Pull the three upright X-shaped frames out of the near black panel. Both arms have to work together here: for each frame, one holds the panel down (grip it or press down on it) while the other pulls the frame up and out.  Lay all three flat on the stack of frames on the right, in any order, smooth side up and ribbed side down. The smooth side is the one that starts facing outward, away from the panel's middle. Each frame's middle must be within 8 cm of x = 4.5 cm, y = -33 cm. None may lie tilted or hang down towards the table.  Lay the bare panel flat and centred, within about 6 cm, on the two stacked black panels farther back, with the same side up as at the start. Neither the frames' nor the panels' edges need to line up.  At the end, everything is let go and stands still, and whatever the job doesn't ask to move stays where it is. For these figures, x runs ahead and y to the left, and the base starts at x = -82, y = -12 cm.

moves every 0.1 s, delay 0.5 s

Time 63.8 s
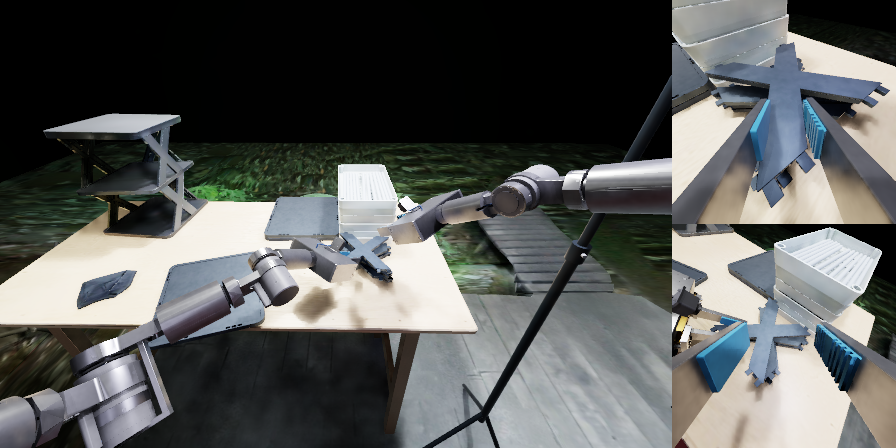C533 R532594396460560569578483560058e603524299 L510623400559551563573501431029e422590303 E500532

hold
hold
hold
hold
hold
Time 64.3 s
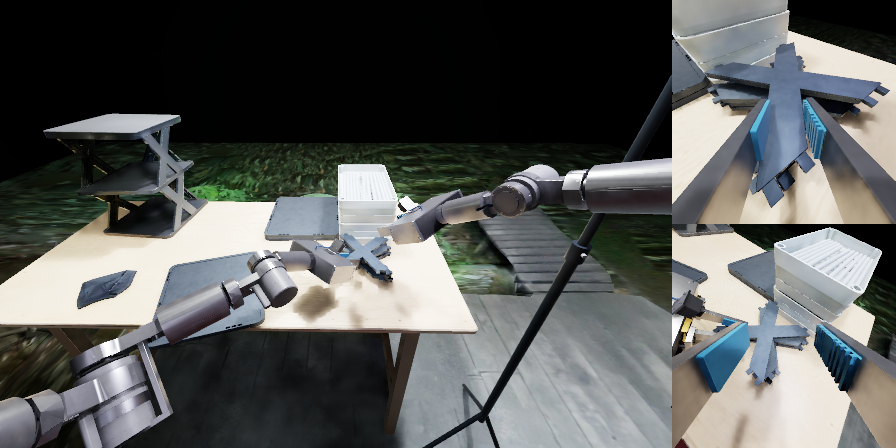C533 R532594396460560569578483560058e603524299 L510625400560550563573500431029e422591303 E500532

hold
hold
L500500500500500500530
L500500501500500500530
L500500501500500500519
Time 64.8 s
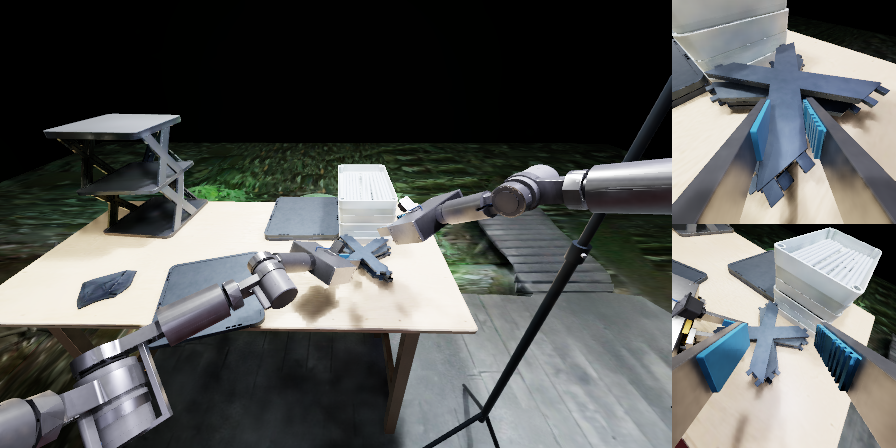C533 R532594396460560569578483560058e603524299 L510625400560550563572500431029e422591303 E500532

hold
hold
hold
L499494498
L497488497
L496487497501499501500
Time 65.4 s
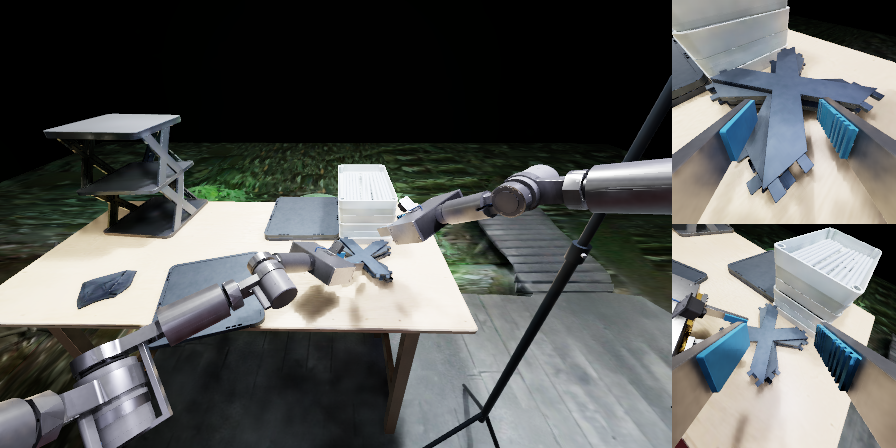C533 R532594396460560569578483560058e603524299 L510626400560550563572499431058e421591303 E500532

L496488498502499501500
L497487498505499499500
L497487498507499497500
L498488499510499496500
L499487500512498495500e501527483
L499488500512498495500
L498488500512497495500
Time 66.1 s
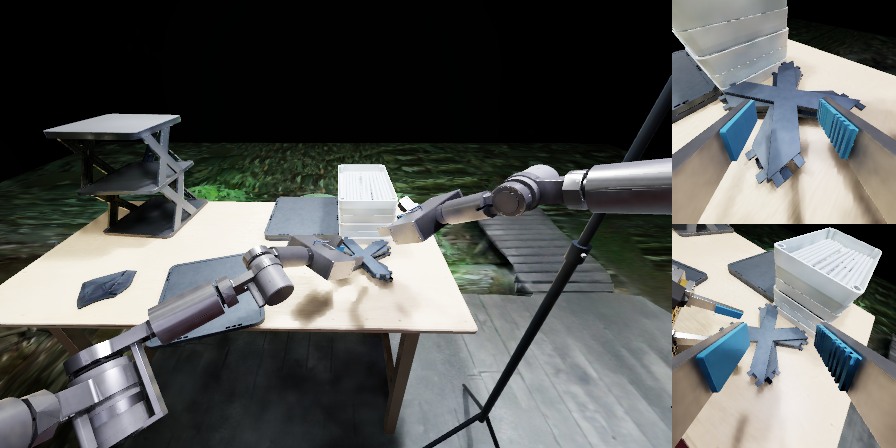C533 R532594396460560569578483560058e603524299 L509618399560547565573502432058e419594302 E500532

L499493499507498497500
hold
Le497497503
Le497497503
hold
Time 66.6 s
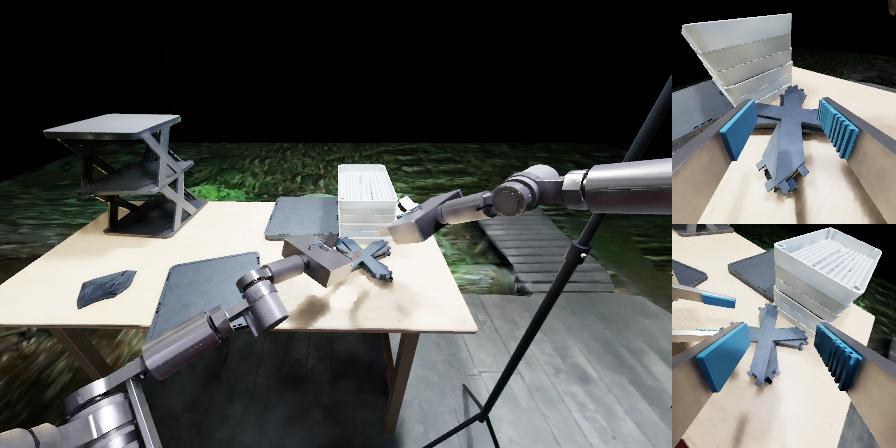C533 R532594396460560569578483560058e603524299 L508610399560526575576510436058e418604296 E500532

hold
hold
hold
hold
hold
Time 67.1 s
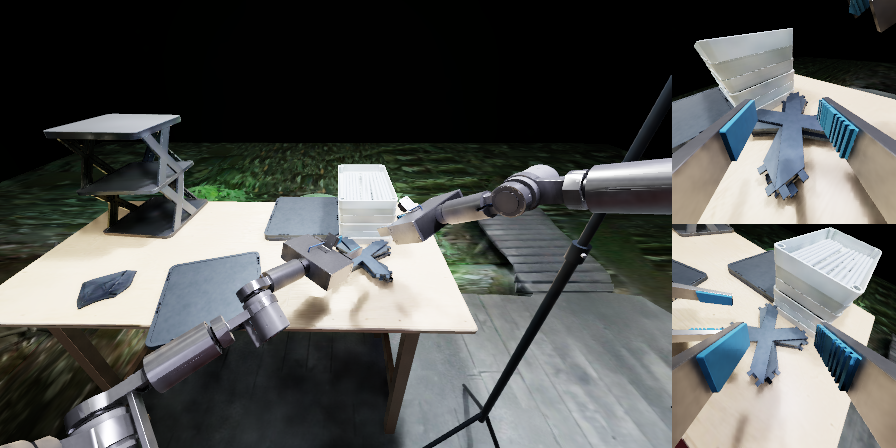C533 R532594396460560569578483560058e603524299 L508610398560524576576510436058e419607293 E500532

hold
L501500499499500499500e499499501
L503501495498500495500e500504497
L505502489496500490500e502512489
L505502484494499485500e503518483
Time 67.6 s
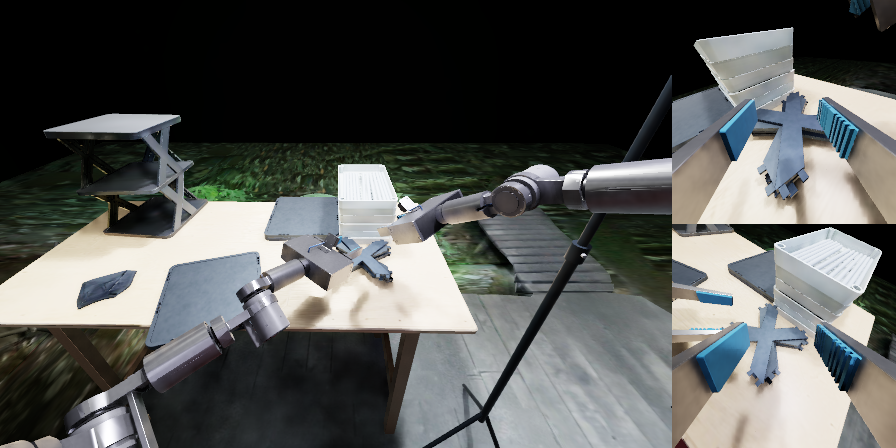C533 R532594396460560569578483560058e603524299 L508610398560524576577509436058e419607293 E500532

L504503480492498481500e503523477
L501502477491498478500e504526471
L496503475490497474500e505528465
L489502474489495472500e505528459
L481501474488494471500e506527454
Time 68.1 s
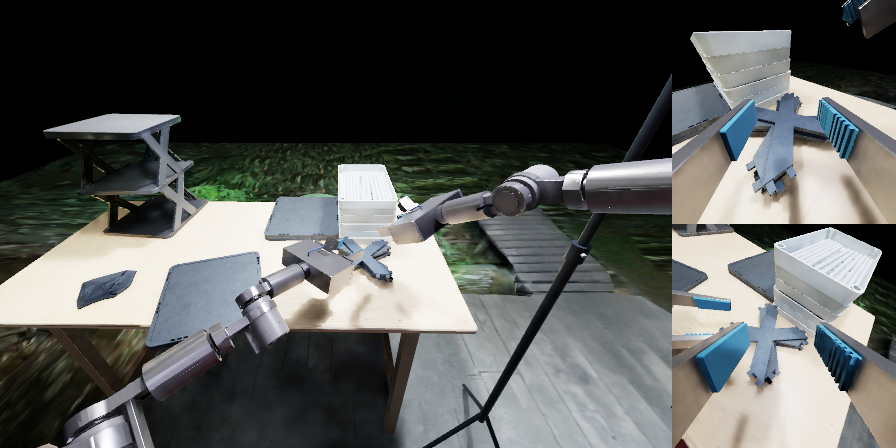C533 R532594396460560569578483560058e603524299 L509610394563520575577495437058e419612288 E500532

L472502475488493470500e507524450
L463504475488492470500e507521445
L456507474489491471500e507516442
L449508473490490472500e507512440
L445511471490490474500e507506440
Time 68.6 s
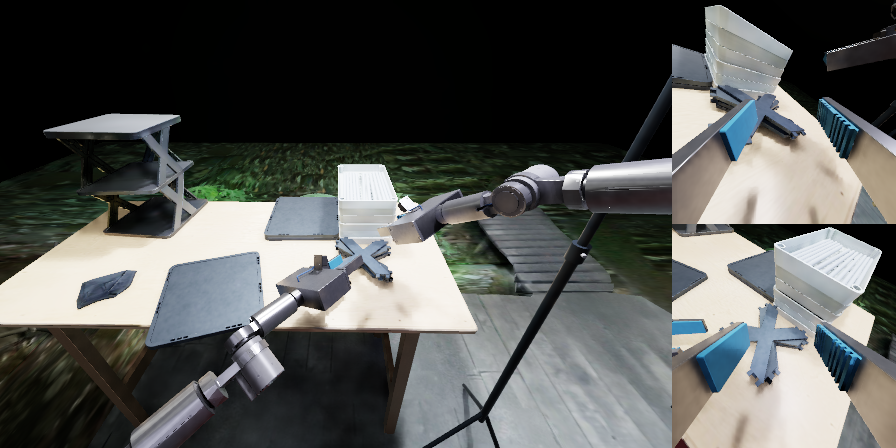C533 R532594396460560569578483560058e603524299 L505610381563503578567446448058e422625269 E500532

L442511469491489475500e506501441
L442514467492489478500e506496443
L444511466493490482500e504493448
L448511465493491484500e503489452
L454508467495492487500e505487457
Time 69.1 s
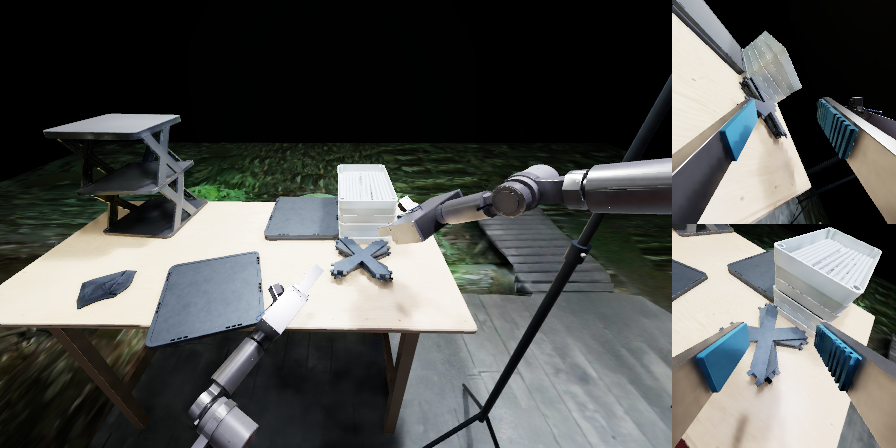C533 R532594396460560569578483560058e603524299 L479612368545489588533410472058e426633239 E500532

L460507470496493490500e507485463
L467506473496494492500e509485469
L475504477497495495500e511486476
L483502483499497498500e507489482
L491501491e502494491
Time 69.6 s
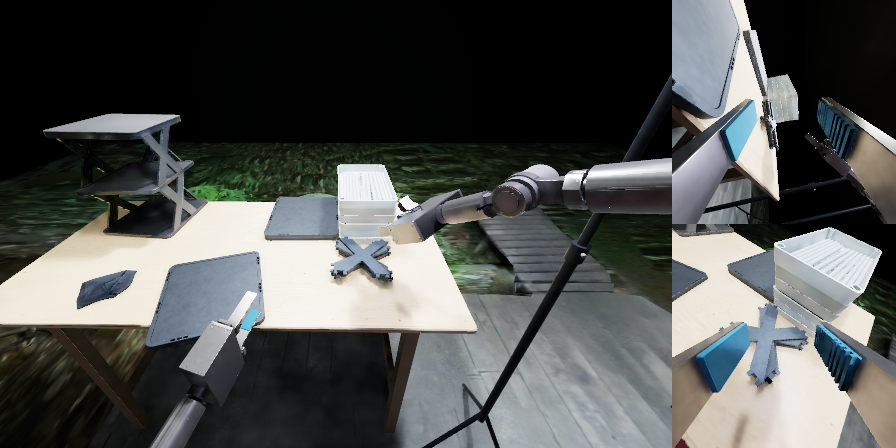C533 R532594396460560569578483560058e603524299 L449617350524488596504401487058e428630213 E500532

L497500497e500498497
hold
hold
hold
hold
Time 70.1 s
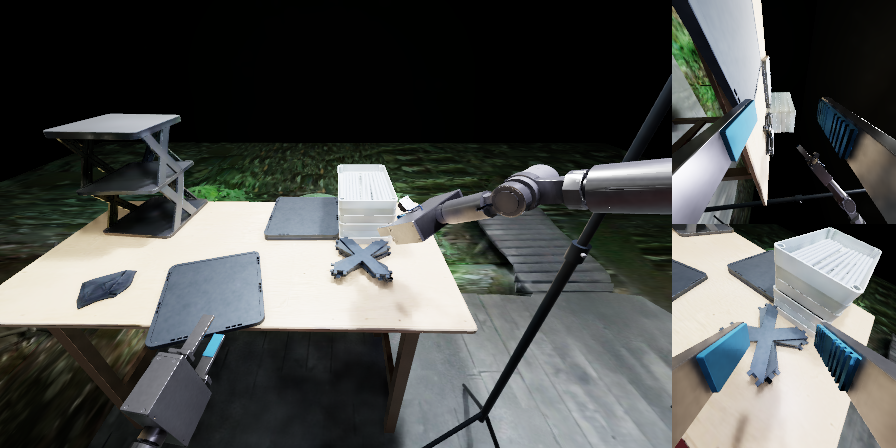C533 R532594396460560569578483560058e603524299 L437619340515490598495401491058e430624200 E500532

L498505501499499500484
L495510502498499500484
L494511503498500500494
L494511503498500500500
L495511503498499501500
L495511503
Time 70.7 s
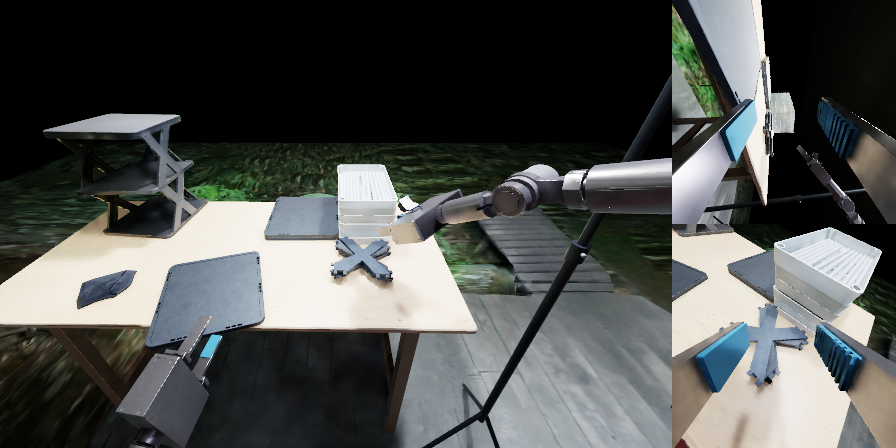C533 R532594396460560569578483560058e603524299 L436619340515491598495401491049e430624200 E500532

L494511502498499501500
L494511503
L494511503498500501500
L494510503
L497506502
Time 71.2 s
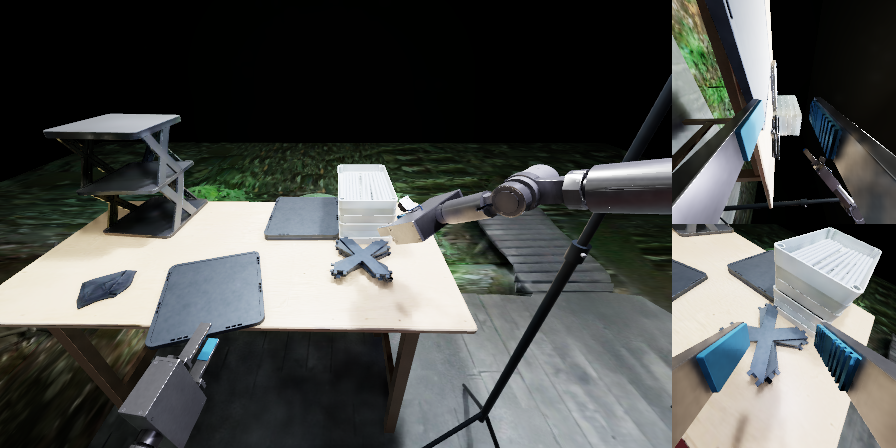C533 R532594396460560569578483560058e603524299 L433626342514495599496400495044e429625201 E500532

L497505502499499500500
L496507503
L497506502
L497504503e493503502
L497504505499500501500e492504504
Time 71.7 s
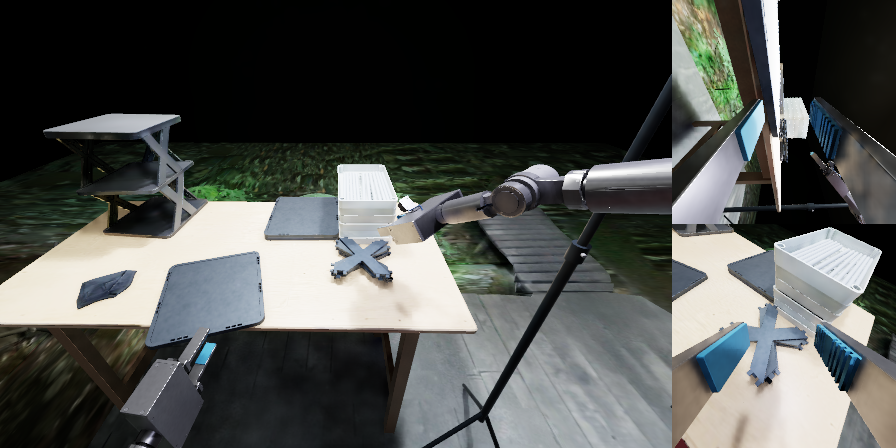C533 R532594396460560569578483560058e603524299 L430631343513498599498400498044e428626203 E500532

L497503504
L498502505
L498502506
L498501505
L499500504
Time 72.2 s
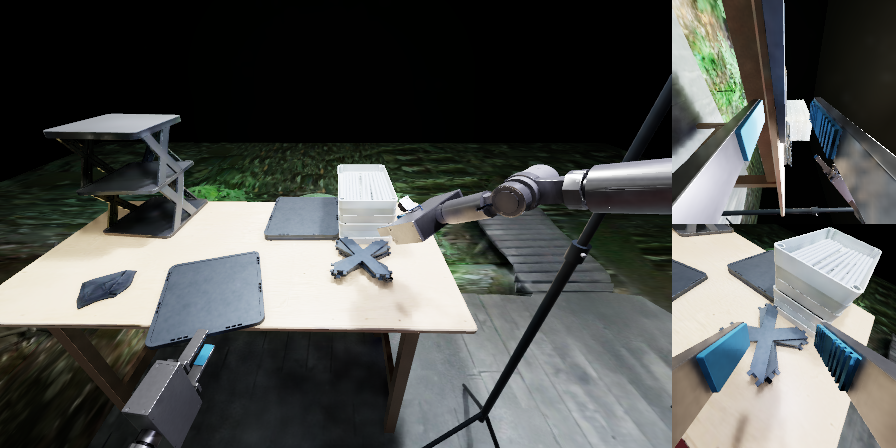C533 R532594396460560569578483560058e603524299 L428634345512499599498400499044e427627204 E500532

L499500504
L498500504
L499500504
L499500503
L499501503
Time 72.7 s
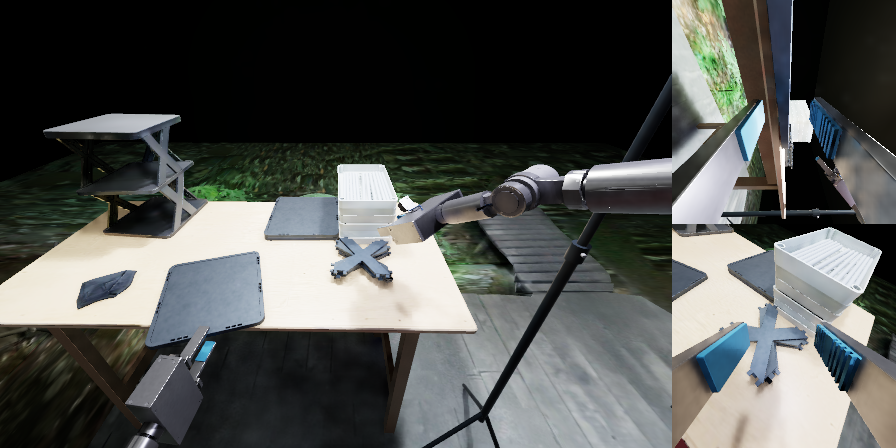C533 R532594396460560569578483560058e603524299 L428635347512499599499400499044e426628207 E500532

L499501503
L499500503
L499500503
L499500504
L499500504
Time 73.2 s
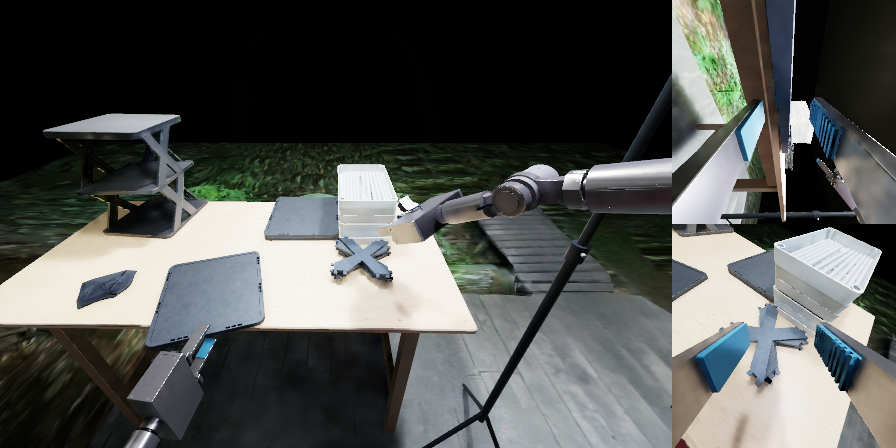C533 R532594396460560569578483560058e603524299 L427635349512499599499400500044e425629209 E500532

L499500503
L499500503
L499500502
hold
hold
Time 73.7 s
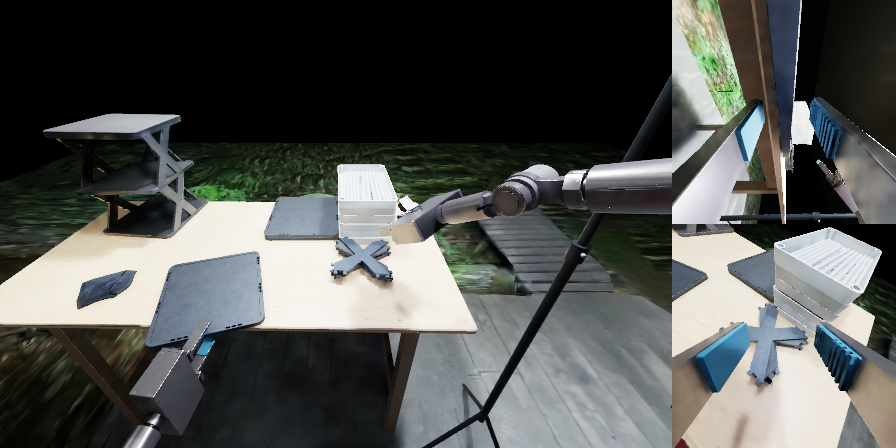C533 R532594396460560569578483560058e603524299 L426635351512499599499400499044e424630210 E500532

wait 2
L500500500500500500460
L500500500500500500460
L500500500500500500480
L500500500500500499490
L500500500500500499490
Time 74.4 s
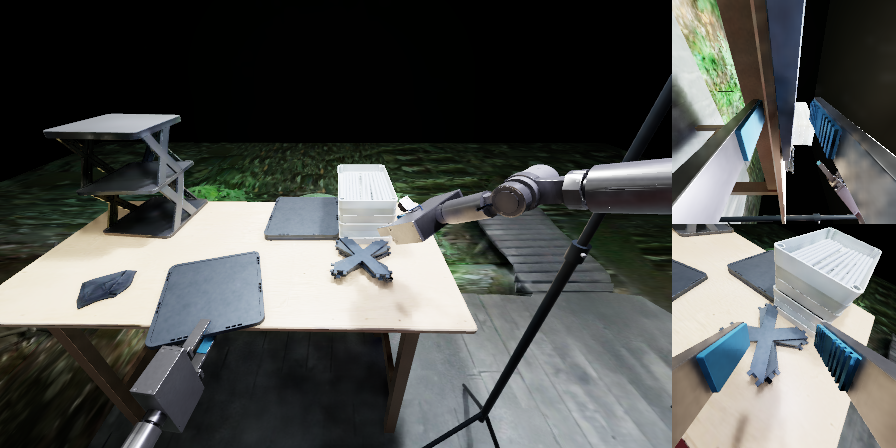C533 R532594396460560569578483560058e603524299 L426635352512499599499400499044e424630211 E500532

L500500500500500500490
L500495500
L500491501
L500490501
L500490501
L499489502
L499488503
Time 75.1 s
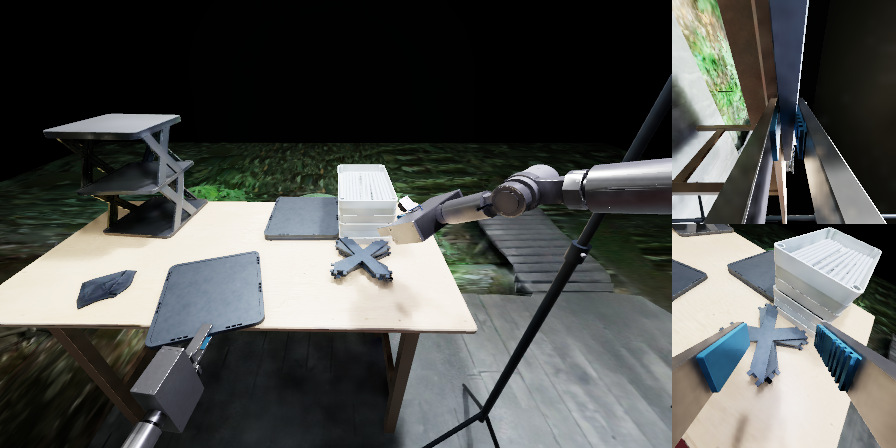C533 R532594396460560569578483560058e603524299 L426635352512500599499400500011e423630211 E500532

L499487503
L499487504
L499487504
L499487504
L499487504
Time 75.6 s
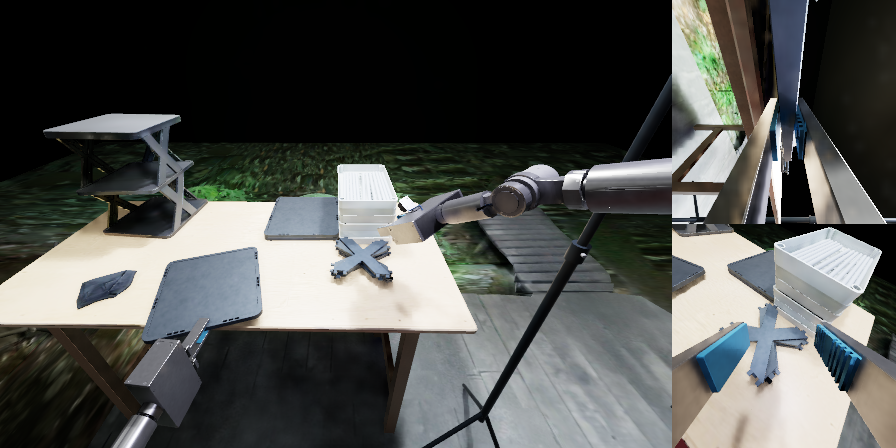C533 R532594396460560569578483560058e603524299 L425630353512500599498400501011e420631212 E500532

L499487504
L499487504
L499487504
L499487504
L499487504
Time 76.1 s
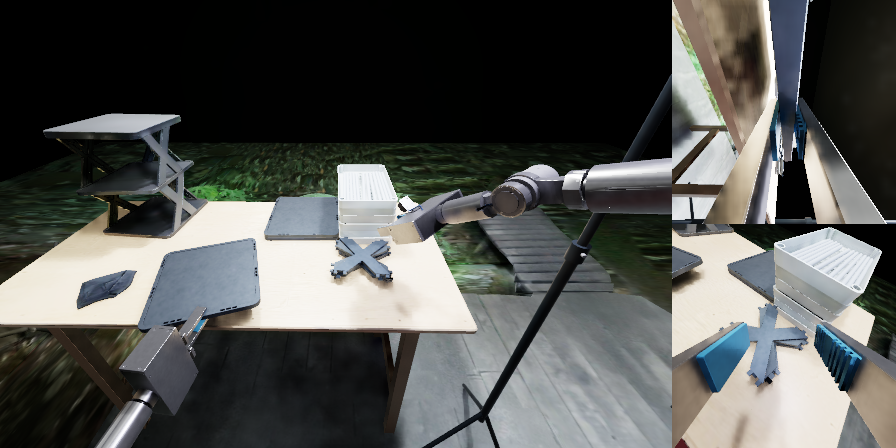C533 R532594396460560569578483560058e603524299 L424623355512500599498400501011e415633215 E500532

L499487504e483502511
L499487504e482502512
L499487504
L499487505
L500492503
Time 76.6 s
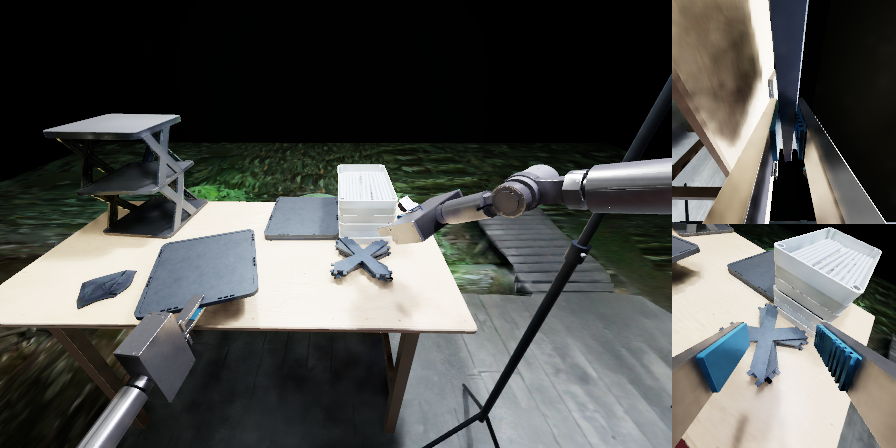C533 R532594396460560569578483560058e603524299 L424616357512500599498400501011e409634219 E500532

L500497500
hold
hold
hold
B504498494
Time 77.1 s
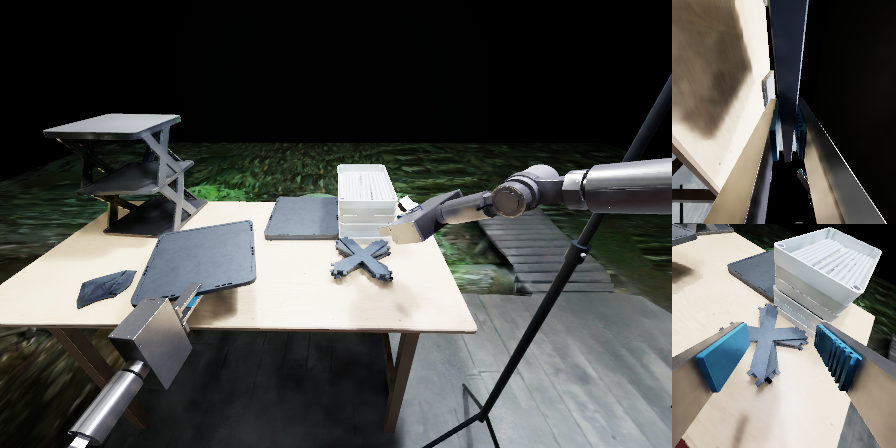C533 R532594396460560569578483560058e603524299 L423610359512500599498400501011e404635224 E500532

B509496489
B513494486
B516493483
B516493481
B517493481
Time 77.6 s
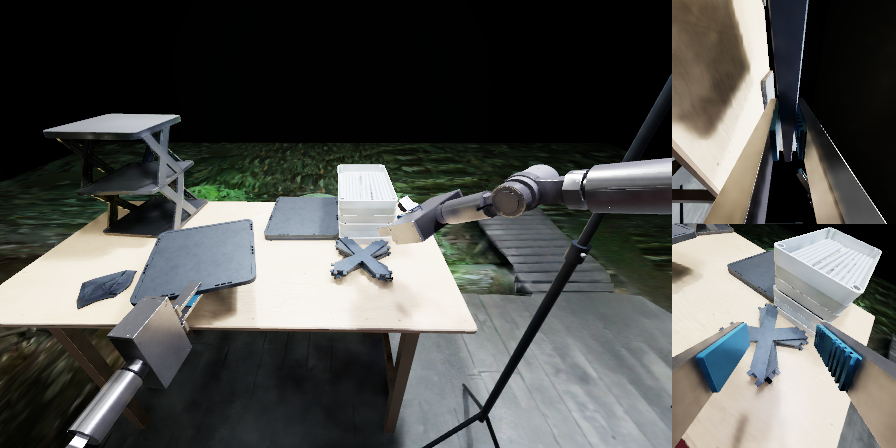C533 R532594396460560569578483560058e604524299 L423610359512500599498400500011e403635225 E500532

B516493481
B517493481
B512495487
B508496492
hold
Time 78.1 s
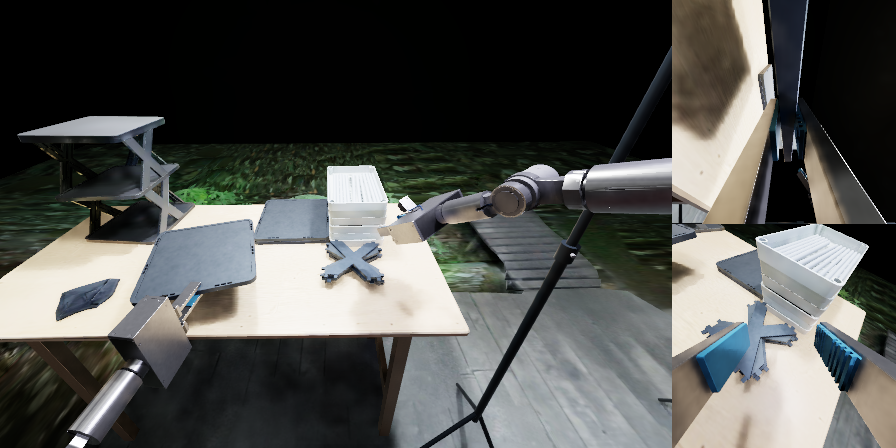C533 R540596393461560570579483559058e610525296 L432611358513500599499400500011e410636223 E500532

hold
hold
hold
hold
L503502504e501501505
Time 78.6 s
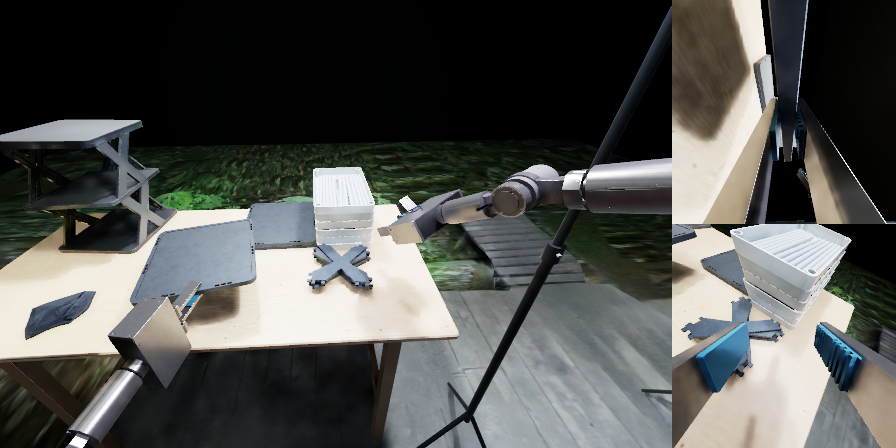C532 R534592395460560569578483560058e605521299 L425608358512500599499400500011e406632223 E500532

L510506516499502500490e501502517
L517510530497504500490e502502532
L523512543497506499490e503501545
L526511552496507499490e503497555
L527506559496506499490e503492563
L524501561496506499490e503485565
L520496560495506499490e503479563
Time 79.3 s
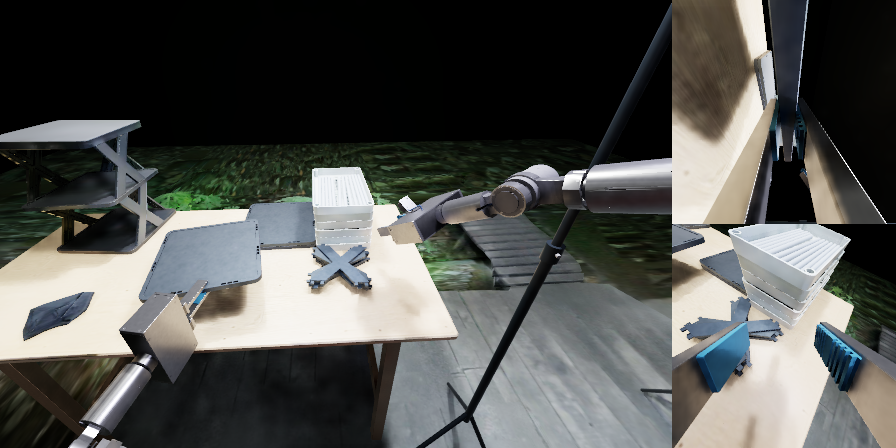C532 R533592395460560569578483560058e605521299 L429611364515503599499400503011e406632231 E500532

L516490557495504498490e503474559
L512486550496503498490e503472551
L508485540497502498490e503474541
L505486529498502498490e502478530
L502490517e501486517
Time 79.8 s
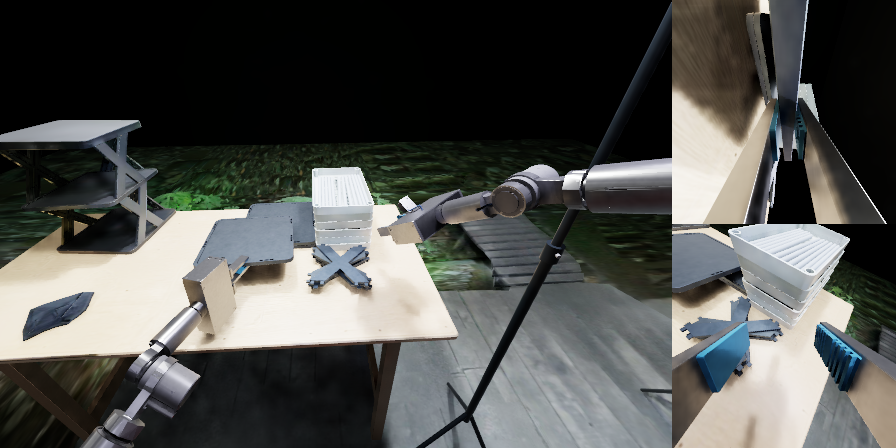C532 R534592395460560569578483560058e605521299 L443615395527511596499401512011e408627260 E500532

L501496506e501495506
hold
hold
hold
hold
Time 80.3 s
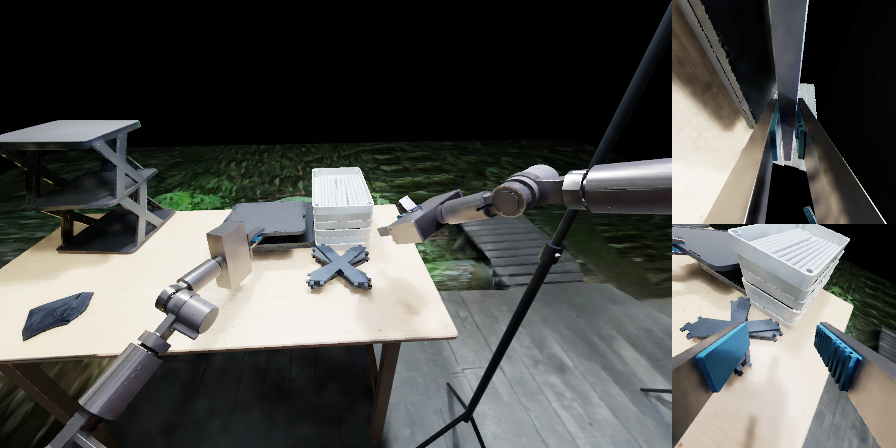C532 R534592395460560569578483560058e605521299 L447608414531515594498401517011e409616281 E500532

L500502504
L500504508
L500504507
L500503506
L501503506
L501504506
L500503505499500500490
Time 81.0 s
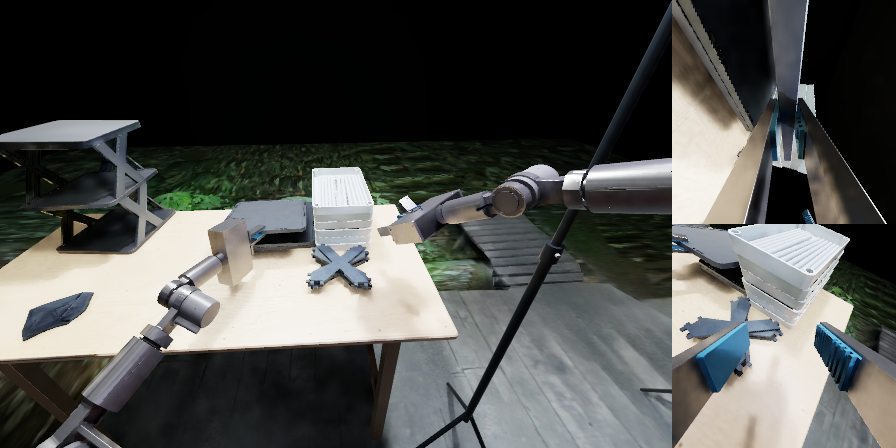C532 R533592395460560569578483560058e605521299 L447609416531515594498401517011e409614283 E500532

L500502504
L500502504
L500503504
L500502504
L500502504
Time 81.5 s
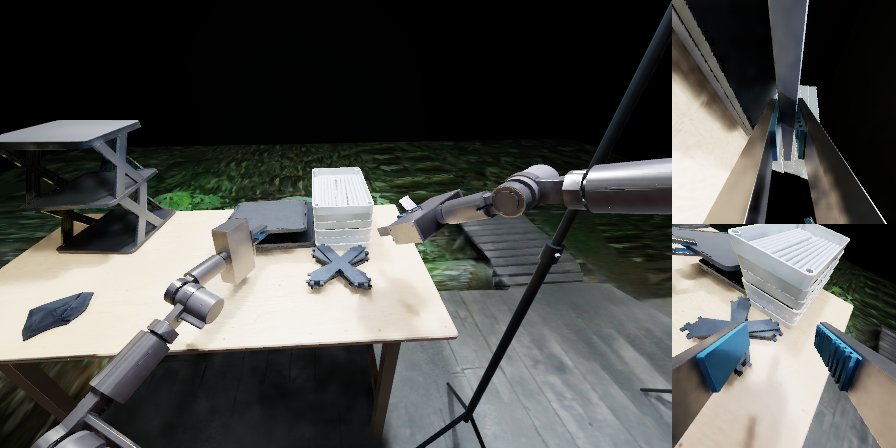C532 R533592395460560569578483560058e605521299 L447611419531516594497402517011e410612285 E500532

L500502503
L500502501
L500503501
L501504501500501501490
L500503501
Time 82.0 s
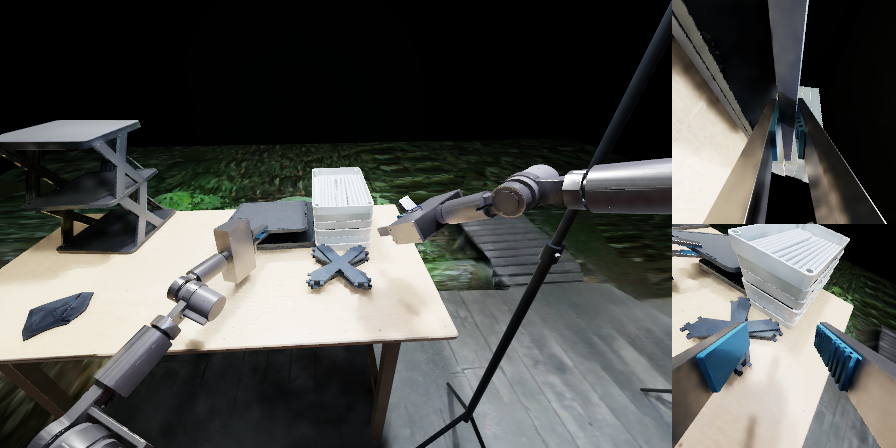C532 R533592395460560569578483560058e605521299 L447613421531516594498402518011e411610286 E500532

L500502501
L500503500
L500504500
L500504500
L500503500
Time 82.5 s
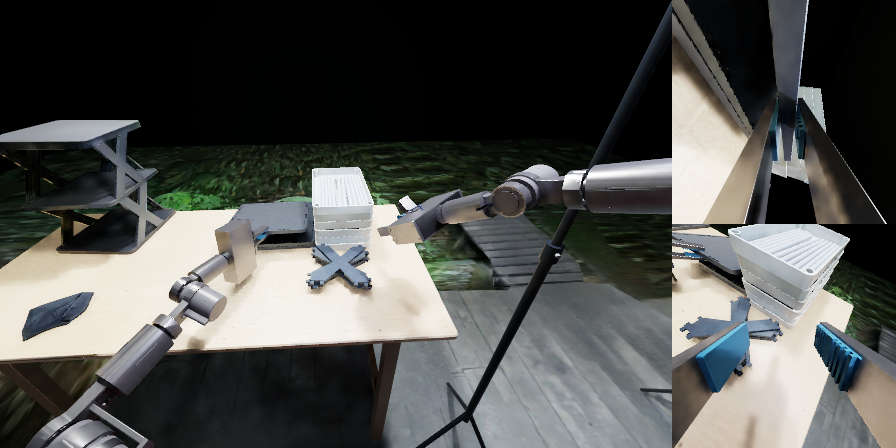C532 R533592395460560569578483560058e605521299 L447614422531516594498402518011e411610287 E500532

hold
hold
hold
hold
L500503501498500499540
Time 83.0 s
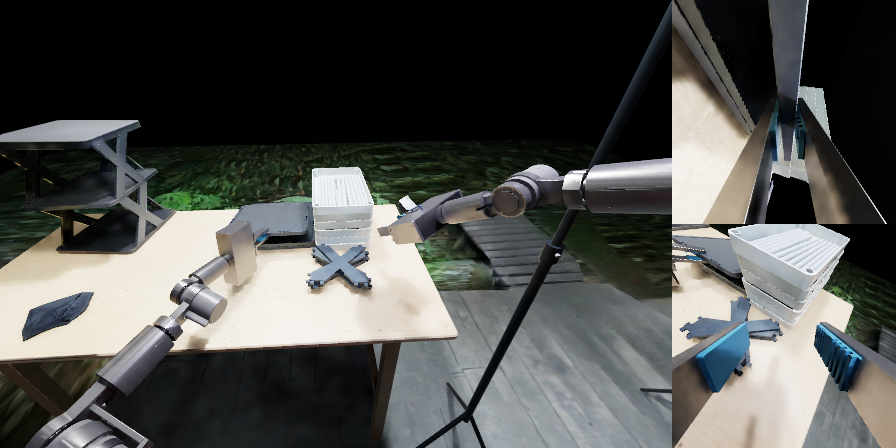C532 R533592395460560569578483560058e605521299 L447616422531516594499402517011e411610287 E500532

L500505502497500499540
L500506502496500499540
L500506502496500499524
L499505502496500499510
L499505501496500499500
L500505501496500499500
